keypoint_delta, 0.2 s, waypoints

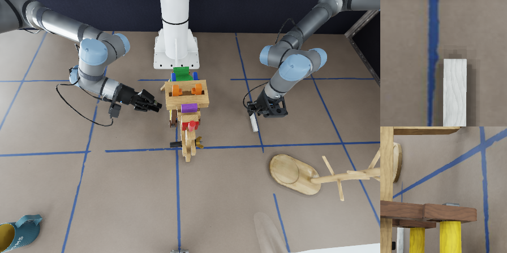R -113 610 366, 89 44 -14, -45 90 0, 34. L 350 666 381, 0 100 1, -100 0 -5, 42. Camera 703, 4 91 41, 100 -5 0

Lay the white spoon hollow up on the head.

R500500500502496500498504500 L500516500
